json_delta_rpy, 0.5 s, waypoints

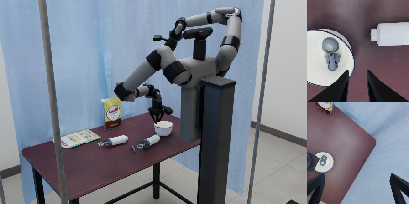R 398 -138 484, 54 2 -84, 53 -78 33, 89. L 332 -26 110, 0 -1 -100, -17 99 -1, 25. Camera -1088 1148 907, 73 -59 -34, -63 -78 0

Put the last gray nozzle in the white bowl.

{"left": {"position": {"x": -39.4, "y": 207.4, "z": -30.3}, "rotation": {"roll": 0.5, "pitch": -0.2, "yaw": -6.7}, "grip": 0.29}}
